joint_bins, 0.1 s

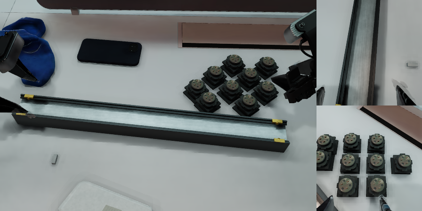R joints -4 105 86 -30 -29 -32, 490 -244 129, 55 45 -70, 62 -78 -1, 49. L joints 9 139 136 -94 44 105, 460 252 98, -2 -71 -70, -100 2 1, 75. Camera 80 -13 593, 58 1 -81, 2 -100 0

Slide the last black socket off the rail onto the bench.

128 128 128 128 128 128 143 128 128 128 128 128 128 218
